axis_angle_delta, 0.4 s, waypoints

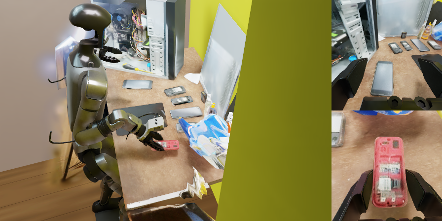R 203 -222 46, 68 -20 -70, -28 -96 0, 47. L 165 279 178, 90 -35 -25, -35 -93 4, 82. Camera -72 -1047 917, 26 73 -63, 94 -34 -1

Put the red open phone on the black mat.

right position: 6.0 7.6 1.8; rotation: 0.24 -0.38 0.90 24.2; gripper: 3.6
